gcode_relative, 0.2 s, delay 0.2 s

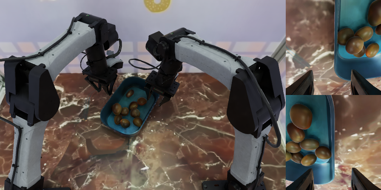R 291 -72 110, -18 26 -95, -49 -86 -14, 44. L 339 109 112, -23 -4 -97, -48 -86 15, 44. Camera -81 -6 709, 55 -3 -83, -4 -100 1

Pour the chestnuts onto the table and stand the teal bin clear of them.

T1 G91 G1 X2.2 Y2.7 Z-16.9 A1.1 B1.8 C0.2 S47.4
T2 G91 G1 X1.3 Y-4.8 Z-20.5 A1.0 B1.8 C-0.6 S48.0
